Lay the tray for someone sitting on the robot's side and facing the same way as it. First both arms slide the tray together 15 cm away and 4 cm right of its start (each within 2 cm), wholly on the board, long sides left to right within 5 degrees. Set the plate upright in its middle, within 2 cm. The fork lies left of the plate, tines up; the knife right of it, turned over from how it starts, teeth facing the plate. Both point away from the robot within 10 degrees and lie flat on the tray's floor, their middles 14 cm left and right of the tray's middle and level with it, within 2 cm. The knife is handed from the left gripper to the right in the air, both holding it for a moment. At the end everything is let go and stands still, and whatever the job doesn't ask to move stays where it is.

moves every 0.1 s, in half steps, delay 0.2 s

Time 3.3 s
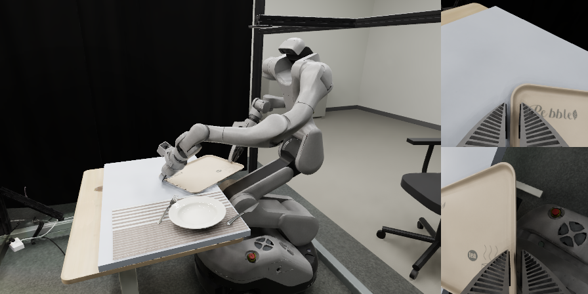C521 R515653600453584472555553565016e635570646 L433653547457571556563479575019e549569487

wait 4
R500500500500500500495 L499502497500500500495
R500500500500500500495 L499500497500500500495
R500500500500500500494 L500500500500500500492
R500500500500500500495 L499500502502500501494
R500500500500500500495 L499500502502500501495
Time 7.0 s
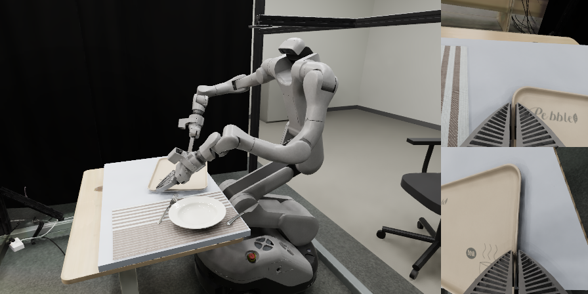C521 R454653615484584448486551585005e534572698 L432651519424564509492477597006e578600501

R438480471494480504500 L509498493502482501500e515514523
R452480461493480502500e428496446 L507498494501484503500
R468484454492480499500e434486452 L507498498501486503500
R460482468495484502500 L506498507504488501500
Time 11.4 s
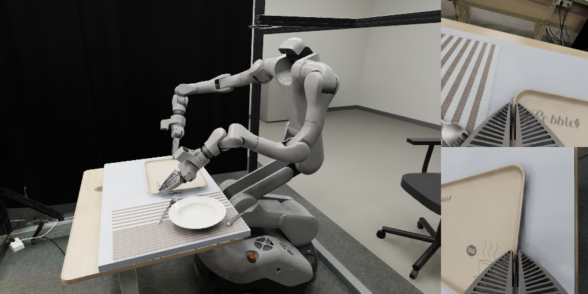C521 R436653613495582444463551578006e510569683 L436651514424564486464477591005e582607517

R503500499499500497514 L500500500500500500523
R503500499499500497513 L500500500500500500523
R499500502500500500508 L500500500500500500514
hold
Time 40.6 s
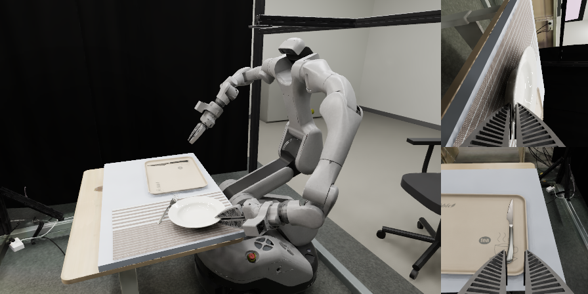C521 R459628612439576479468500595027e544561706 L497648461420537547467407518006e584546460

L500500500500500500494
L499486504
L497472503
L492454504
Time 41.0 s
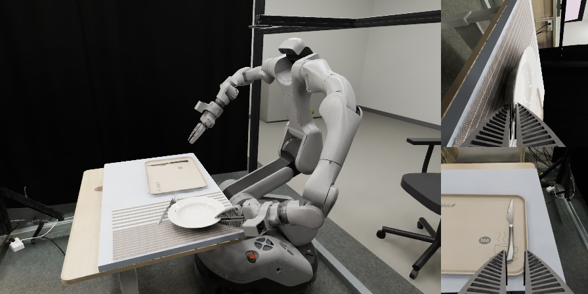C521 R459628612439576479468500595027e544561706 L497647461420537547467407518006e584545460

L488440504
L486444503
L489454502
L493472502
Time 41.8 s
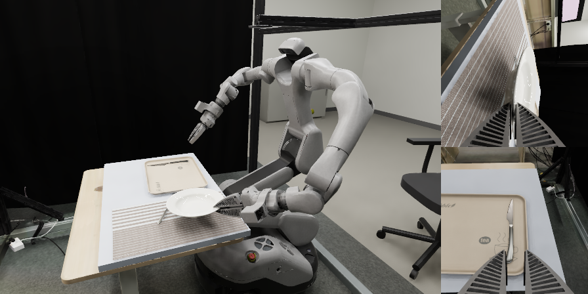C521 R459628612439576479468500595027e544561706 L496637462420538546467408519006e593537458

L497492501
L496494500
L497496501
L498496499
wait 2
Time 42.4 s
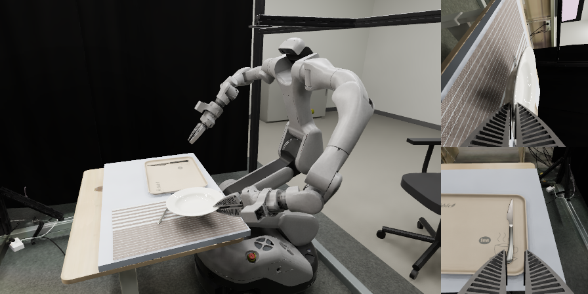C521 R459628612439576479468500595027e544561706 L496637462420538547467407519006e593537458

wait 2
L492494521
L485490541
L471480568499498502494
L462474586
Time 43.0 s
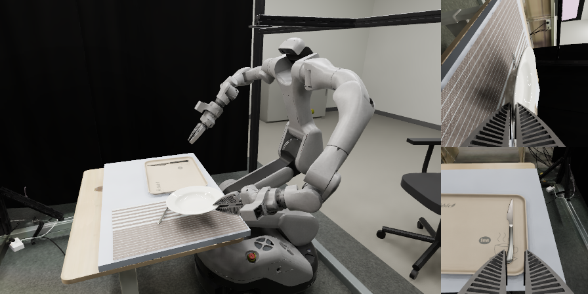C521 R459628612439576479468500595027e544561706 L495636465420538547467407518006e594536458

L448460602498496506494
L423438604496496511494
L416436614497496514494
L423448617498496510494
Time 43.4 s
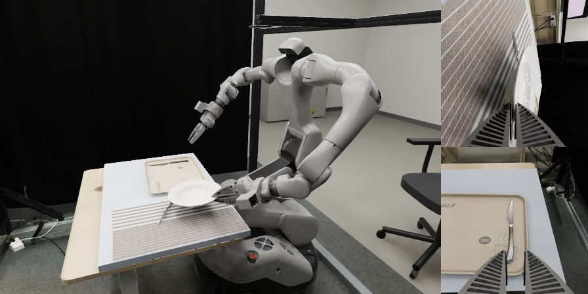C521 R459628612439576479468500595027e544561706 L492637484421540546464408517006e599531459

L446482619
L459500623500498500494
L461508624e430512498
L468518627499498497494e418522504
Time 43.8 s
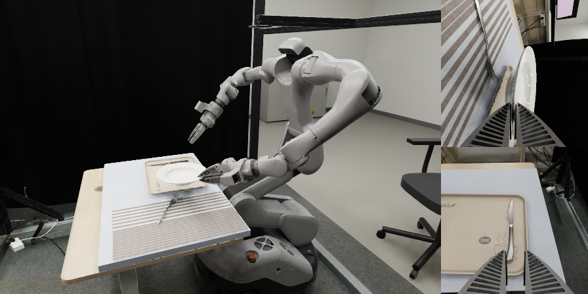C521 R459628612439576479468500595027e544561706 L478628507417535544469406516006e596528459

L475528627
L475532625501500498494
L472532622
L475536621501500498494e421572531
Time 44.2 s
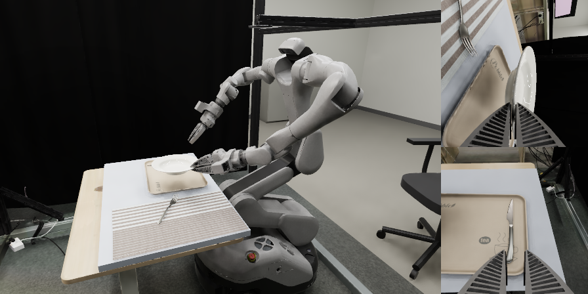C521 R459628612439576479468500595027e544561706 L468629530416534542470406515006e580532460

L478542613e438586535
L491560601
L501572562
L503564527e495564519
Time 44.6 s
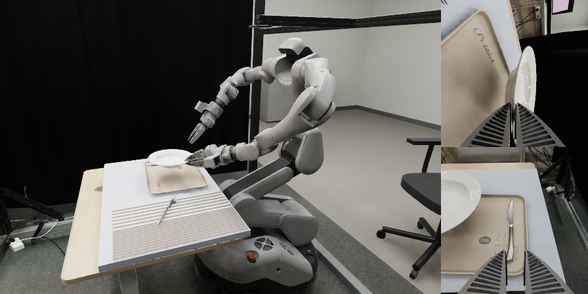C521 R459628612439576479468500595027e544561706 L460632552415533541471405514006e564543466

L503552503e514556507
L515554501
L513542500
L503518503
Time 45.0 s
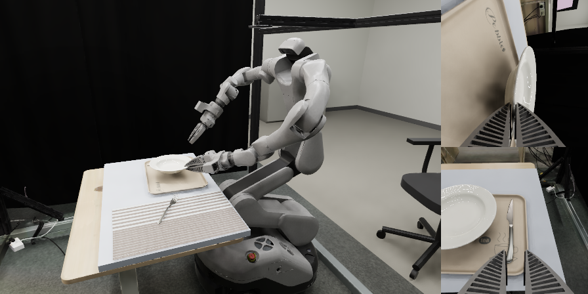C521 R459628612439576479468500595027e544561706 L459641557415533542471406514006e561553470

L500508504e513520500
L501506503e515520499
L508512501
L509512499
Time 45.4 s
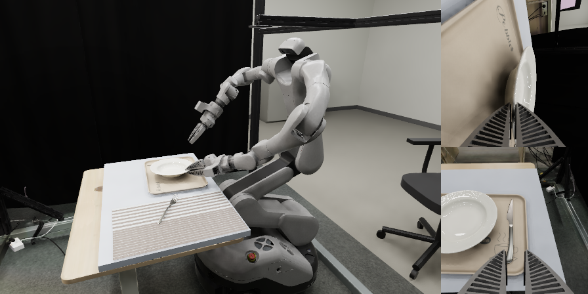C521 R459628612439576479468500595027e544561706 L460646557415533542470406514006e562557471

hold
hold
L501502498499500502515
L500502500500498500515
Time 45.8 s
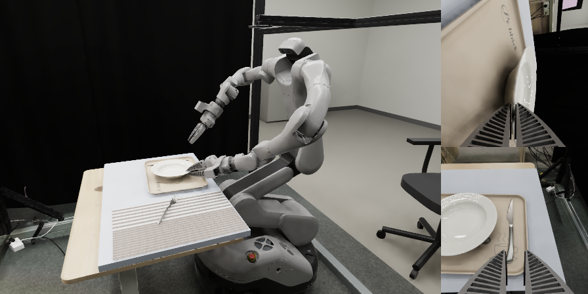C521 R459628612439576479468500595027e544561706 L461647557416534542469406514006e563558471

L500500500500498500513
L503504499
L503506499
L503504499
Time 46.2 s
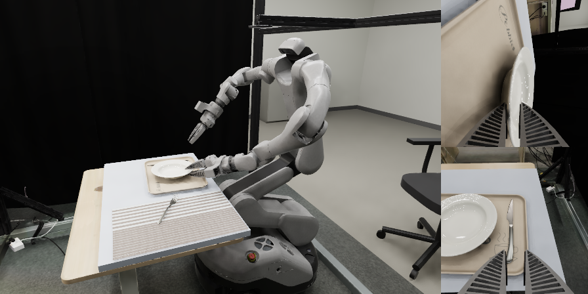C521 R459628612439576479468500595027e544561706 L460647557415533541470406514019e563558471

hold
L521498490
L539492480
L552476468
L556462463
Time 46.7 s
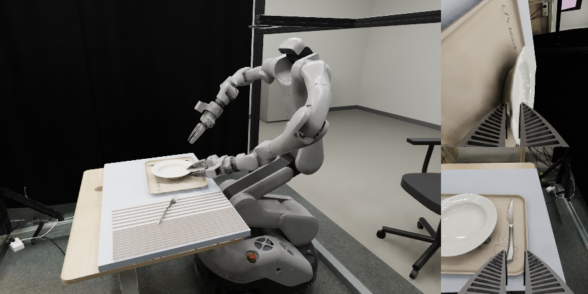C521 R459628612439576479468500595027e544561706 L463647557416534541469406514019e565558469

L554432458493506506500
L546410455486512510500e608430456
L513426454476524519500e584434469
L494464453466534524500
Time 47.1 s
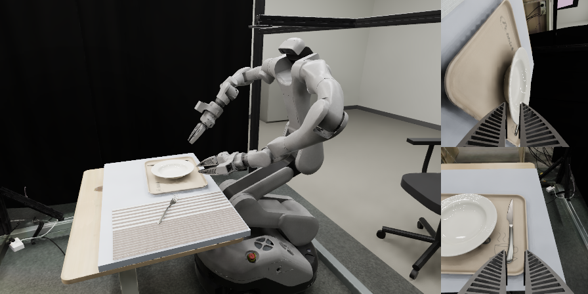C521 R459628612439576479468500595027e544561706 L475638551416534543472406519019e576551463

L483486453461538526500
L481486459461540526500
L482486461461540526500
L480482461460542528500
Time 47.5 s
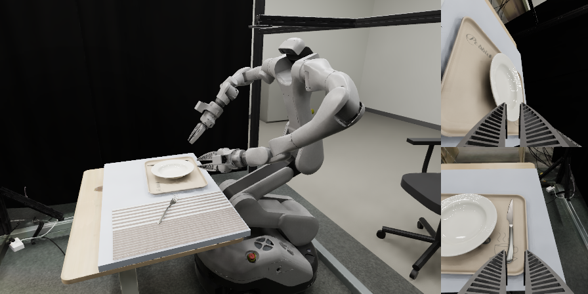C521 R459628612439576479468500595027e544561706 L475631545422532554492409541019e586541459

L481484463462542527500
L480486463461542526500
L481486465461540526500
L481484465461540526500
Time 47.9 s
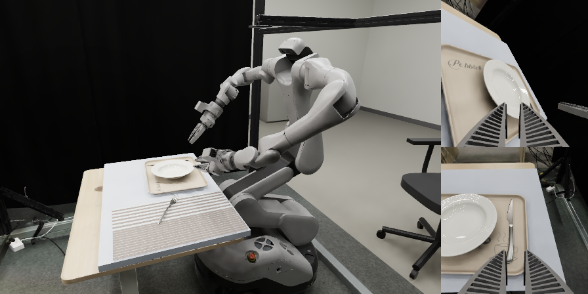C521 R459628612439576479468500595027e544561706 L472628537435535567527428564019e582535459

L481486465461542526500
L479484465460542528500
L479484465462542527500
L478480466462540529500
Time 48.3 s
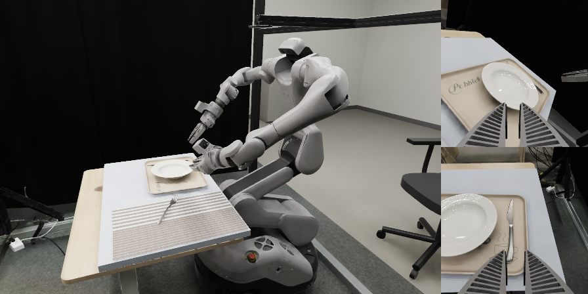C521 R459628612439576479468500595027e544561706 L469627530448545573558455568019e575529461

L476482466462540529500
L478480468462542529500
L475484463461542526500
L475488459459540525500
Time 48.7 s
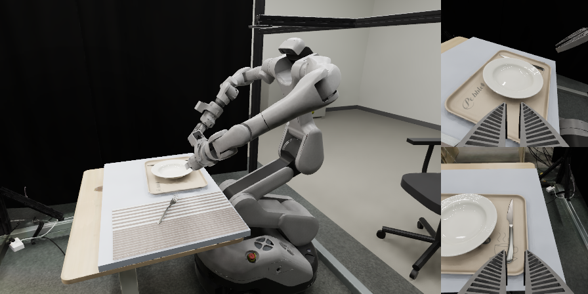C521 R459628612439576479468500595027e544561706 L467625523461556573582486555019e568525463

L472496449456538520500e466482517
L472500443453538517500e465482521
L474518431449534511500
L471524423446532508500
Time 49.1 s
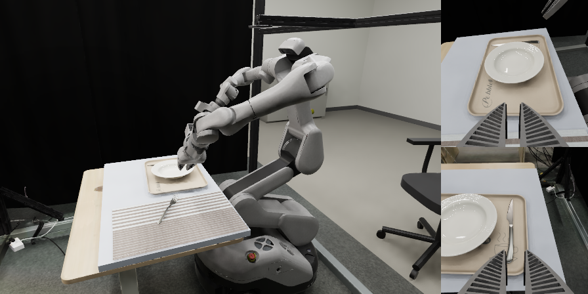C521 R459628612439576479468500595027e544561706 L462624513470572563595514530019e560520467

L465526417445530505500
L464530412444528503500
L468532420450524503500
L470532431454520502500
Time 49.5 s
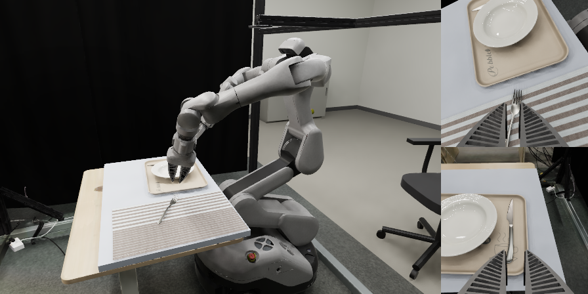C521 R459628612439576479468500595027e544561706 L456630496477590537597524501019e551516474

L478536456470514502500
L484536475480508501500e483518513
L497526486491504501500e495516502
L501514496
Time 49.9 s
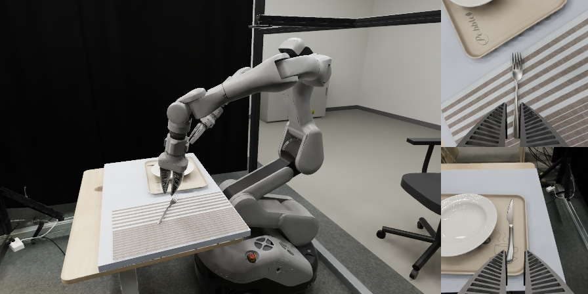C521 R459628612439576479468500595027e544561706 L451637484479597514596523482019e544515480

hold
hold
hold
hold
